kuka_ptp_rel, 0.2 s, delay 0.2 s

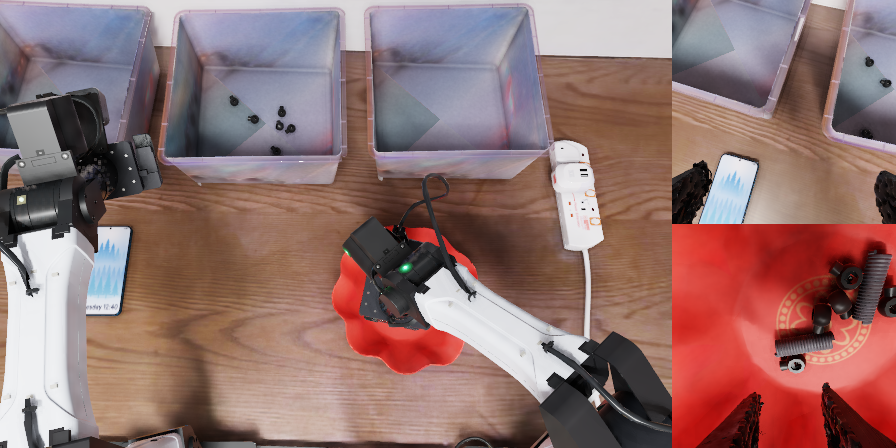R joints 42 99 61 -47 0 53, 236 -46 62, 6 5 -100, -20 -98 -6, 32. L joints 13 85 77 -43 2 0, 390 345 250, 62 15 -77, 23 -97 0, 89. Camera 57 45 914, 35 0 -94, 2 -100 1

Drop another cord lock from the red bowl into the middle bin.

R: PTP_REL {A1 0.26, A2 2.20, A3 -0.09, A4 1.01, A5 0.20, A6 2.41}
R: GRIP(32.5)
L: GRIP(89.2)
